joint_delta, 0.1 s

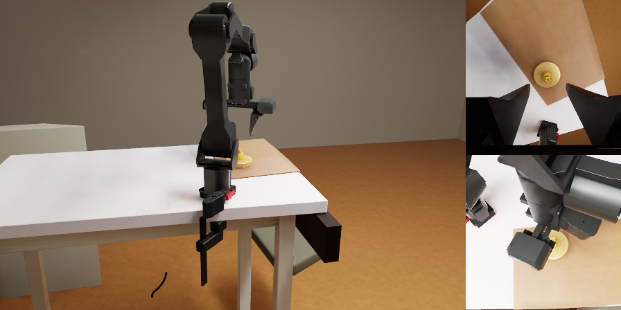R joints 20 78 55 -65 0 0, 206 77 97, 3 1 -100, 34 -94 0, 60. Camera -785 -574 447, 78 53 -33, 56 -83 0

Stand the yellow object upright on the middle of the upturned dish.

done
